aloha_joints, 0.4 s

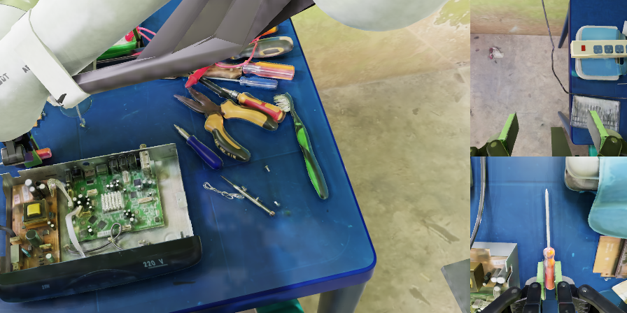R joints 46 51 13 -83 -14 132 -25, 401 122 19, 0 0 -100, 100 0 0, 14. L joints 5 -62 7 -160 1 125 9, 350 530 400, 47 -2 -88, 0 -100 3, 87. Camera -109 -53 709, 52 -14 -85, -27 -96 -1
[0.080, -1.084, 0.117, -2.793, 0.010, 2.185, 0.163, 1.00, 0.800, 0.894, 0.229, -1.442, -0.252, 2.298, -0.442, 0.16]

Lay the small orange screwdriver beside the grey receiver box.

[0.080, -1.084, 0.117, -2.793, 0.010, 2.185, 0.163, 1.00, 0.794, 0.895, 0.234, -1.442, -0.252, 2.298, -0.445, 0.03]
